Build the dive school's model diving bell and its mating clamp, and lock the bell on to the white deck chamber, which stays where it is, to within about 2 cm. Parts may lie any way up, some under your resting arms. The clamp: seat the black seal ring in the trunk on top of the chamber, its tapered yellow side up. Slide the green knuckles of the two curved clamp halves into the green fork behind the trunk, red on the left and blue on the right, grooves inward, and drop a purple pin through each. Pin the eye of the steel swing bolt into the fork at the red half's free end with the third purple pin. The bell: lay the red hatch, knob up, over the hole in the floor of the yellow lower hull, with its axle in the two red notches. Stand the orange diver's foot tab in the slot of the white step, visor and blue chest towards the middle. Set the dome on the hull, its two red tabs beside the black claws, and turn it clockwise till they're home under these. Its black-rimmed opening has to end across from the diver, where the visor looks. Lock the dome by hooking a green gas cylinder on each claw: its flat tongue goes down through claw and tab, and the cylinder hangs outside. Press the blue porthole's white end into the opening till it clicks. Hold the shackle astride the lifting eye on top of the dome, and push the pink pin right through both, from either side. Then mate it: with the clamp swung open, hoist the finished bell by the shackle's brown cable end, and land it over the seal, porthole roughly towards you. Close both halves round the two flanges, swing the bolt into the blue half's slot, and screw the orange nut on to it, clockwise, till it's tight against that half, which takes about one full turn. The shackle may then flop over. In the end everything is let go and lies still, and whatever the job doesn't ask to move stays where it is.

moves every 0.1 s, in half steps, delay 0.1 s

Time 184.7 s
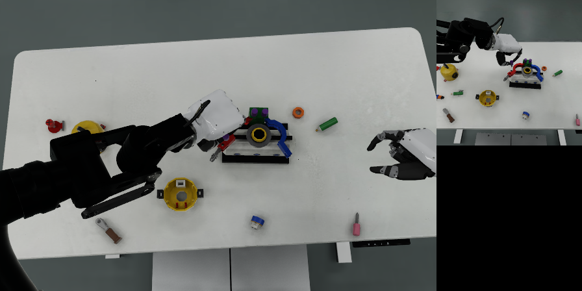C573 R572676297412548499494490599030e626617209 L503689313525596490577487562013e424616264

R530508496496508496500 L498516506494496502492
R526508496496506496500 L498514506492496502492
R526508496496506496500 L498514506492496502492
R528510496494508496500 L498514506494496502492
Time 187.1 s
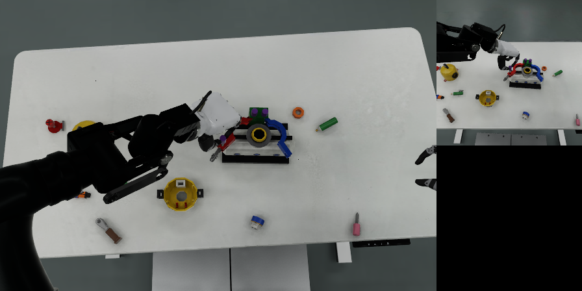C573 R596683293419558510515504599031e625613202 L502700315523595478572499569013e429622267

R506500500 L500502502
R506502498500502498500 L500502502
R506504498 L500502502
R506502498498502498500 L500504502
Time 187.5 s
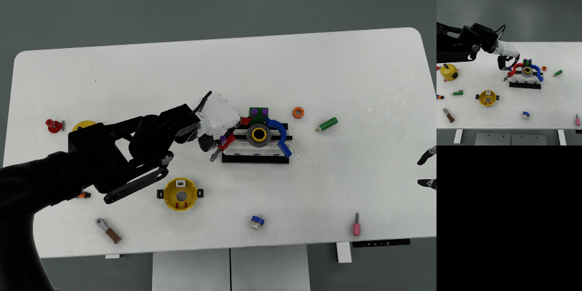C573 R597683293419558510515504599031e625613202 L502701315523595478572499569013e429622267

R508502500 L498504502
R508502500
R506502500500502500500 L500502502
R504502500
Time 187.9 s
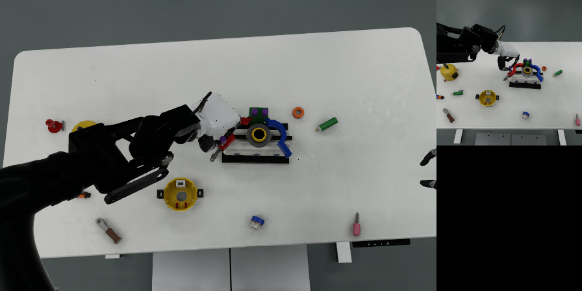C573 R598684292420559511516505599031e625613202 L502701315523595478572499569013e429622267

hold
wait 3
L500502500
L500504502
L500508500
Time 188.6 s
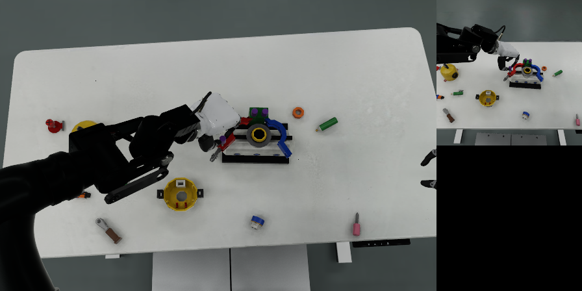C573 R599684292420559511517505598031e625613202 L501702315523595478572498569013e429623268

L500512500
L500512500
L500512500
L500512500
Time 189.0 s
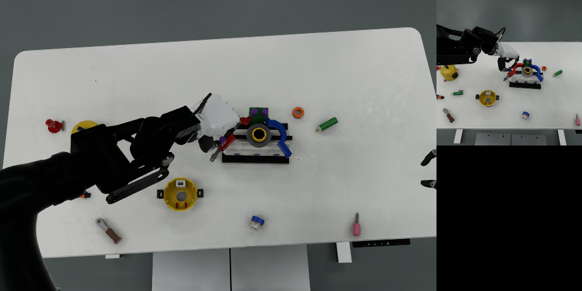C573 R599684292420559511517505598031e625613202 L502704316523595478572498570013e429624268

L500512498
L500506500
hold
hold
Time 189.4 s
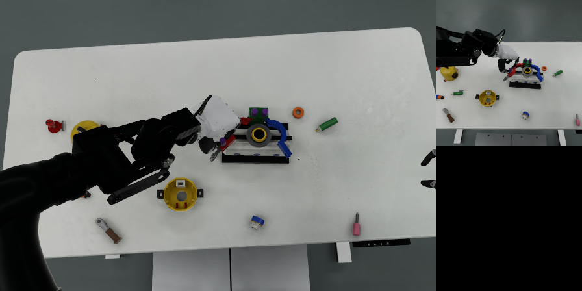C573 R599684292420559511517505598031e625613202 L502705316523595478572498570013e430625268

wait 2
L500506498
L500512500
L500514500
L500514500
L500508500
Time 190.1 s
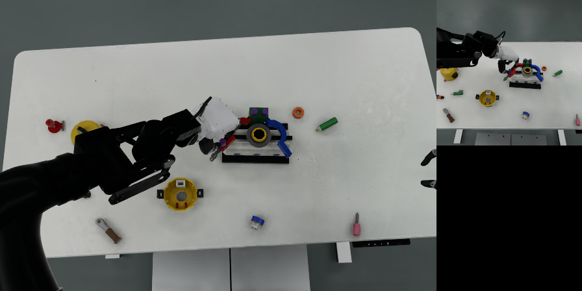C573 R599684292420559511517505598031e625613202 L501707315523595478572498569013e430626268

hold
hold
hold
L500500500500500500520
L500500500500500500520
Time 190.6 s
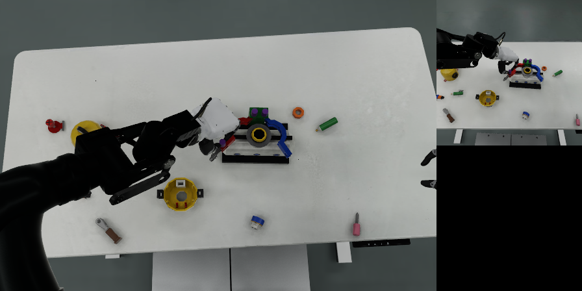C573 R599684292420559511517505598031e625613202 L501708315523595478572499570013e430626268

L500500500500500500513
L500500500500500500505
hold
hold
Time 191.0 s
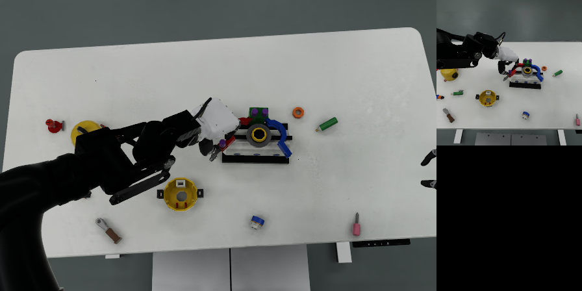C573 R599684292420559511517505598031e625613202 L501708315523595478572499570023e430626268

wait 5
L494476506500500500514
L487450511500500500514
L463454518500492500508
L441476518502486502500
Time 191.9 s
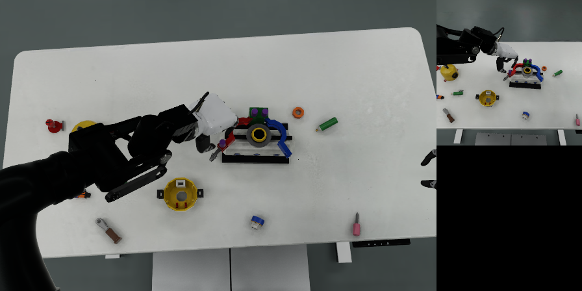C573 R599684292420559511517505598031e625613202 L499703317523595478571499570034e428623267

L437492516502486502500
L435498514500486502500
L431502514500484502500
L425506514502482504500
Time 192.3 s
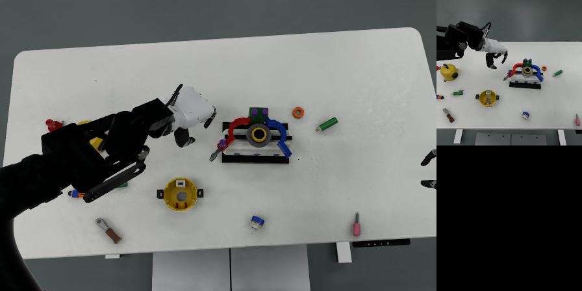C573 R599684292420559511517505598031e625613202 L485702320523595481563500577034e421621264

L449504507500488502500
L449502507500488502500
L437502510500484502500
L423504513500480502500
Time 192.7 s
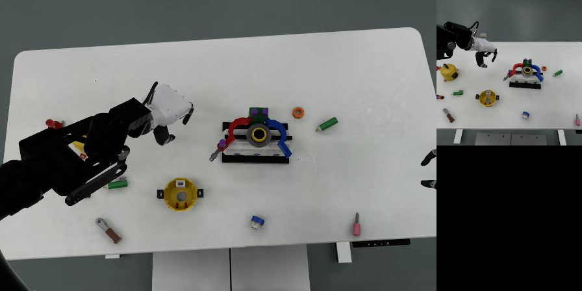C573 R599684292420559511517505598031e625613202 L475702322523596483557500582034e416621261

L447502507500488502500
L449500507500488502500
L437500510502484502500
L423500513502482504500
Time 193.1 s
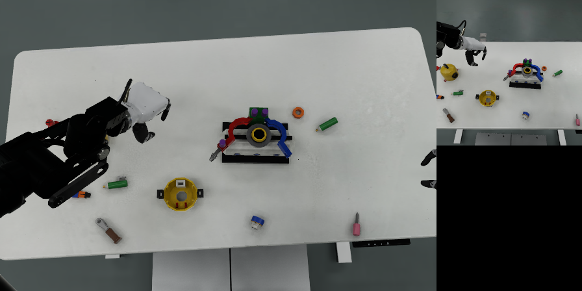C573 R599684292420559511517505598031e625613202 L462703324523596487546501589034e411620258

L447500507500488502500
L449500507500488502500
L437500508500484502500
L423500511500482502500
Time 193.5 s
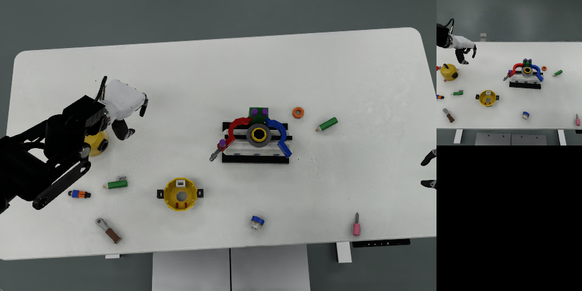C573 R599684292420559511517505598031e625613202 L452703326523597489539501592034e407620255

L447500509500486502500
L447502509500486502500
L437502508500486502500
L421502511500482504500
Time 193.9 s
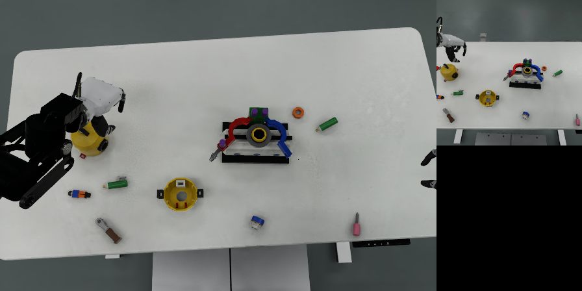C573 R599684292420559511517505598031e625613202 L440703328523597492530501595034e405620252

L447500507500488502500
L449500507500488502500
L437502508500484502500
L423502509500480502500
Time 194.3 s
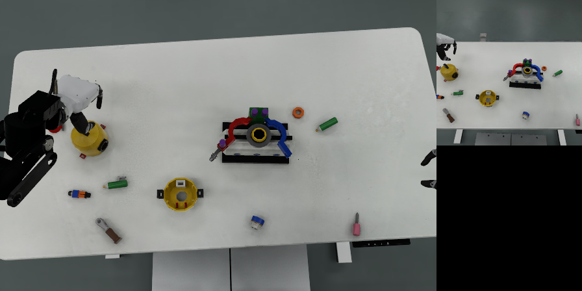C573 R599684292420559511517505598031e625613202 L428703330521598495521501598034e402621250

L450502505500488502500
L449510507500488502500
L439520508500486502500
L429526510500482502500
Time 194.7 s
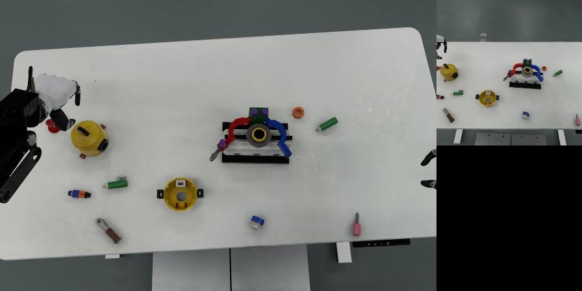C573 R599684292420559511517505598031e625613202 L416704332520598497511501599034e401622249

L456518505500488502500
L462528506500490502500
L455540507500490502500
L450546505498488502500
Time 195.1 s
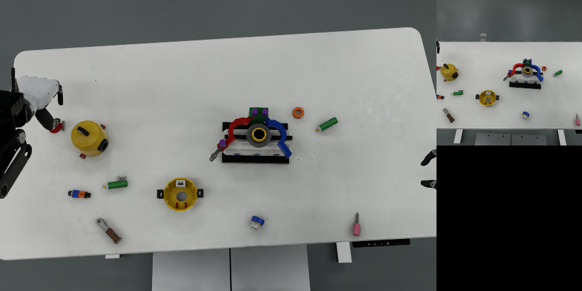C573 R599684292420559511517505598031e625613202 L404710334519598500501500600035e402626251

L464536504498490502500
L474530502500494500500
L478528503500494500500e500528504
L478526501500494500500
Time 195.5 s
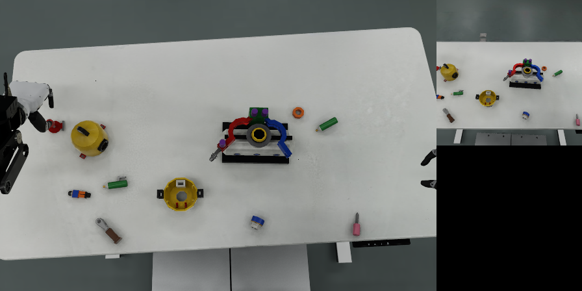C573 R599684292420559511517505598031e625613202 L397716336518598501495500600035e403631253

L484522499
L488516501500496500500
L490512503
L492512504
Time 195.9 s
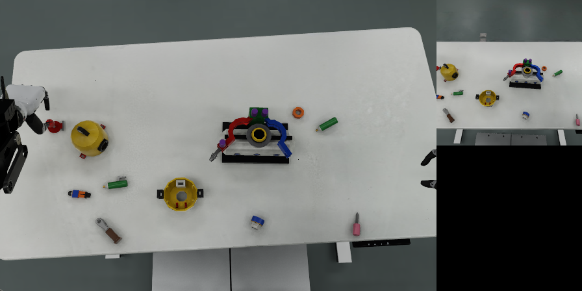C573 R599684292420559511517505598031e625613202 L394719336518598501492500600035e403635253

L492512502500498500500
L492512502
L494508502500496500500
L498504502
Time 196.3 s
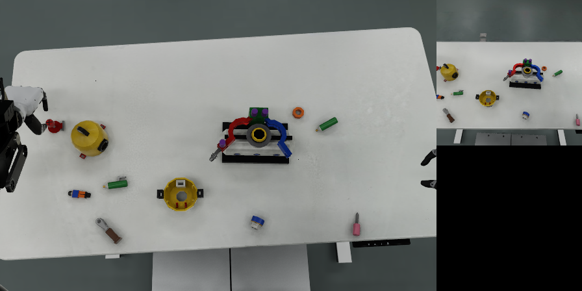C573 R599684292420559511517505598031e625613202 L393721336517598501491500600035e404637254

hold
hold
hold
L498514500
L496528500
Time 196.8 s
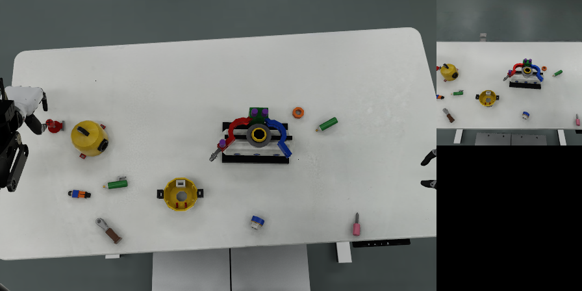C573 R599684292420559511517505598031e625613202 L392722336517598502490500600035e404638255

L496532500500498500500
L498526500
L500520500
L502516500
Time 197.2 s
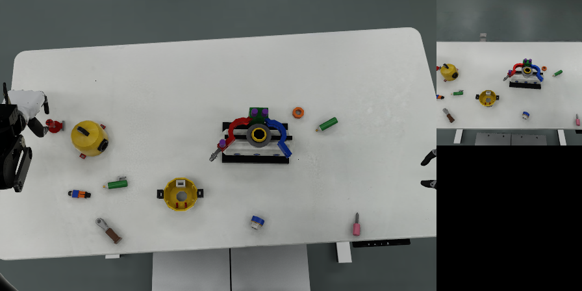C573 R599684292420559511517505598031e625613202 L391728336517599502489500599035e406642255

L502514500500498500500
L502516500
L502516500
L502512500
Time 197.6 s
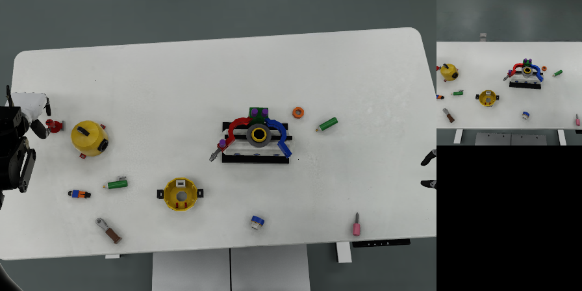C573 R599684292420559511517505598031e625613202 L391731336517599502488500599035e407644256

L502506500
hold
hold
hold
L502500502500500500463
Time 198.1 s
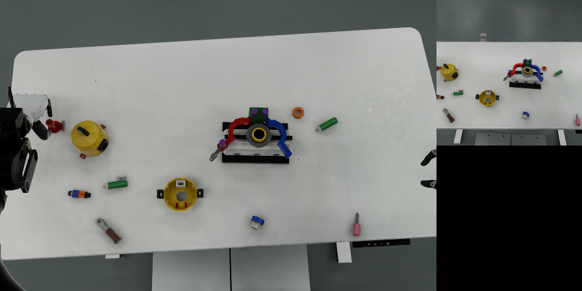C573 R599684292420559511517505598031e625613202 L391731336517599502488500599035e407645256

L500500502500500500463
L500500500500500500487
L500500498498500500487
L500500500500500500487
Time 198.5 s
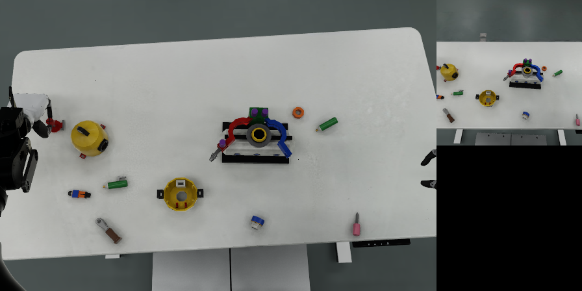C573 R599684292420559511517505598031e625613202 L392731336517599502488500599017e407645256

hold
hold
hold
hold
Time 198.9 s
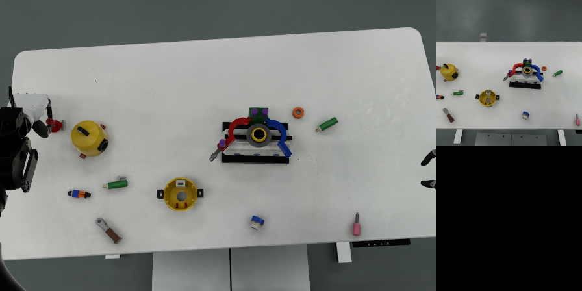C573 R599684292420559511517505598031e625613202 L392731336517599502488500599017e407644256

L500486500
L500472500
L496452502
L496444502
L496460504
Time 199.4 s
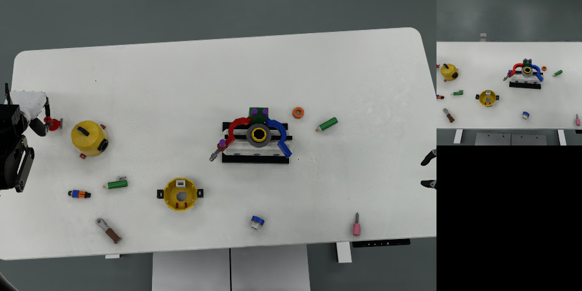C573 R599684292420559511517505598032e625613202 L392726336517598501488501599017e405641255

L496482504
L498498500
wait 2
L502496470500514500490
L504492440500528500490
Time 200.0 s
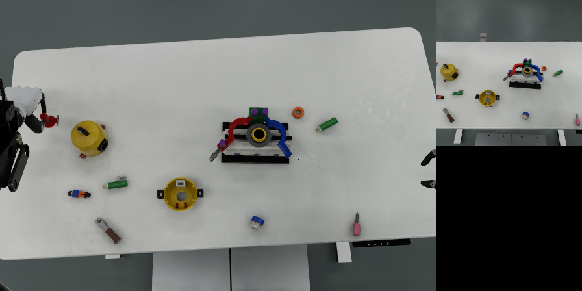C573 R599684292420559511517505598032e625613202 L392723335517599502491500600017e403637254

L495490446500522500490
L499488448500522500490
L510488438500530498490
L505492452500520498490
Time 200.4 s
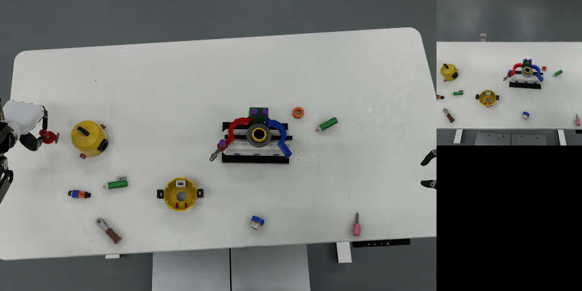C573 R599684292420559511517505598032e625613202 L394721322517598497514501599017e396631245

L515490457502522498490
L535490452502534498490
L522492467500520500490
L530490476502518500490
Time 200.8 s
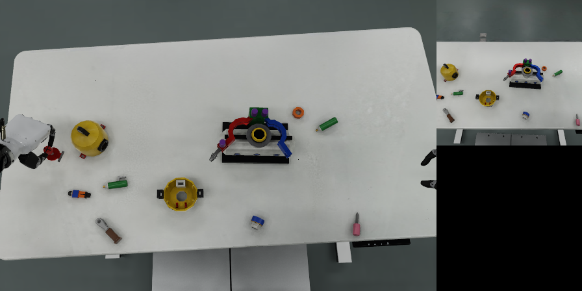C573 R599684292420559511517505598032e625613202 L398720314517598494529501596017e392628239

L550490469502530498490
L541492476500524498490
L539492478500522500490
L554492471502530500490
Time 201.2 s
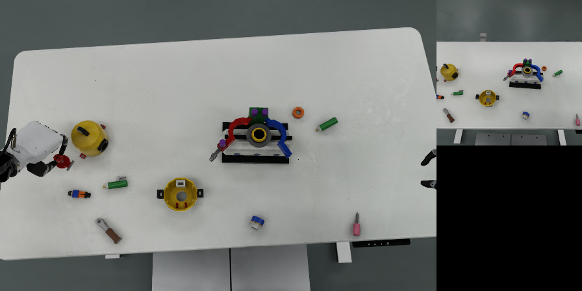C573 R599684292420559511517505598032e625613202 L407719308515598491547501588017e391625236

L543492479502522498490
L543492479500522498490
L554490471500530498490
L545492479500524498490
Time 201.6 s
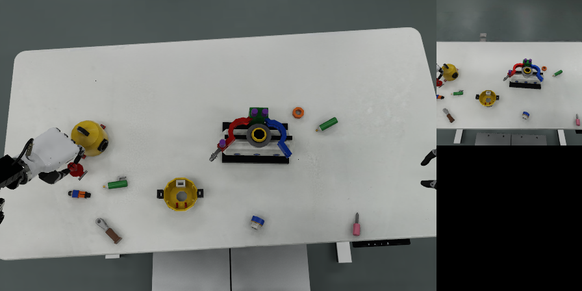C573 R599684292420559511517505598032e625613202 L416718303514598489561500579017e391624234

L543492481502524498490
L556492471502530500490
L545492477500522498490
L543492479500524498490
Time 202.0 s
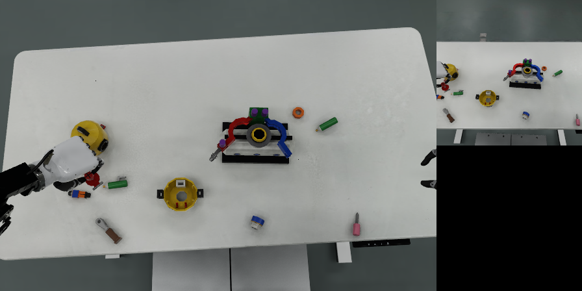C573 R599684292420559511517505598032e625613202 L427716297513598486576499565017e391623234

L554492473502530500490
L547494479500524498490
L549492481500524498490
L557492477500530500490
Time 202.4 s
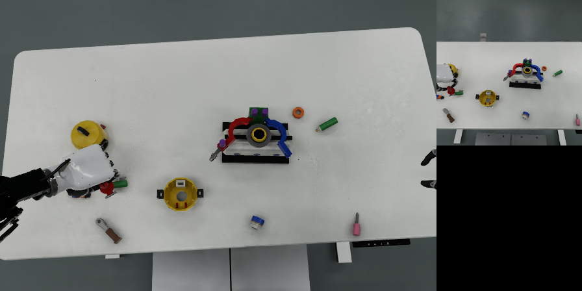C573 R599684292420559511517505598032e625613202 L436715292510598484586499551017e392622235

L553492481500526498490
L557492491502522498490
L566492494502524500490
L575492492500526500490
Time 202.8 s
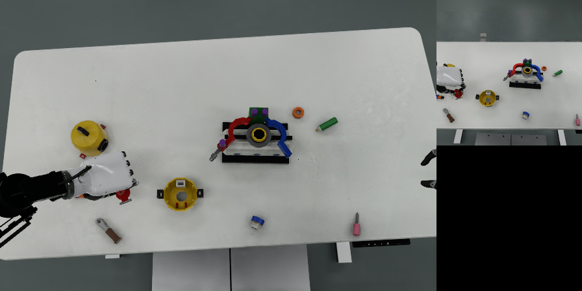C573 R599684292420559511517505598032e625613202 L448714289508598483594498534017e394622240

L574494498500524498490
L576494503500524498490
L576494507502522500490
L552496505502514500490
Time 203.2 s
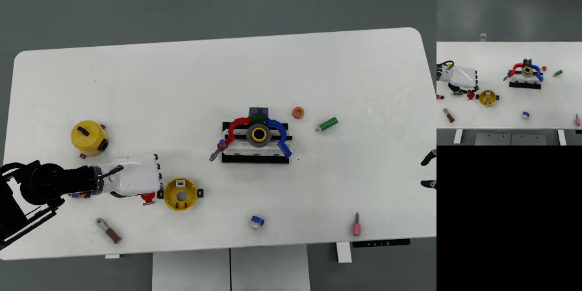C573 R599684292420559511517505598032e625613202 L461713289506598482598498521017e399622247

L550500505500514500490
L554504505500516500490
L558504501500516498490
L534502500500510498490
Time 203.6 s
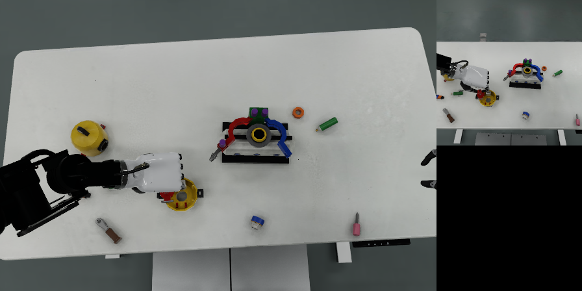C573 R599684292420559511517505598032e625613202 L471713290504598482599498510017e405623254

L522514499
L516522501500504500490
L516524499
L512516501
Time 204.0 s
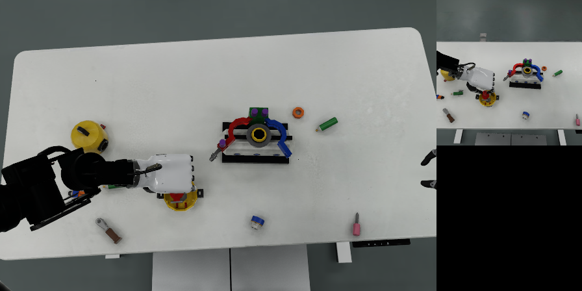C573 R599684292420559511517505598032e625613202 L475716290503598482600498506017e408625257

L506514500
L502514500
L502516500
L502516498
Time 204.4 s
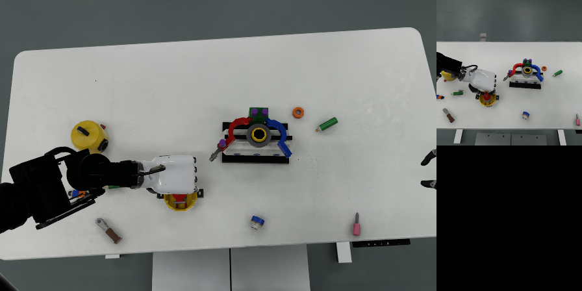C573 R599684292420559511517505598032e625613202 L476719290504598482600498506017e410627258

L500516498
L500514498
L500508500
hold
